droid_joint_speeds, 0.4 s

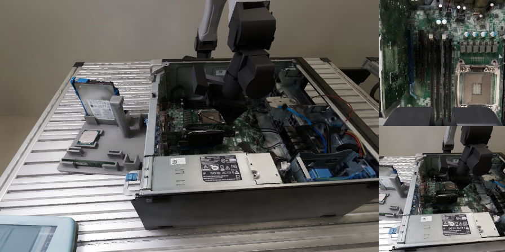R joints 31 118 92 -63 16 95, 342 205 61, 16 -22 -96, -89 -46 -4, 0. Camera 747 245 451, -64 -26 -73, -39 92 2

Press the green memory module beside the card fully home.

[-0.01, 0.00, 0.06, -0.06, 0.00, -0.01, 1.00]
